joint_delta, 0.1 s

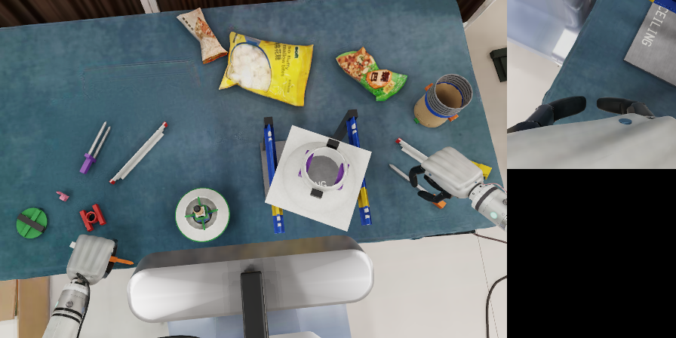R joints 26 -41 0 -81 61 -59 -138, 330 -387 170, -18 38 -91, 90 44 0, 11, tips 3 103 112, -13 116 145, -18 69 92, -34 75 80, -50 77 69. L joints -28 -71 22 -105 70 76 34, 263 333 42, -6 -17 -98, 95 -32 0, 12, tips -3 101 113, 16 115 143, 20 69 88, 37 74 78, 53 78 69. Camera 199 -6 1119, 22 -3 -97, -11 -99 0

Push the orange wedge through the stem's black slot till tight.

R500500500500500500500506t500500499i500500500 L496505501498504499499488t500500500
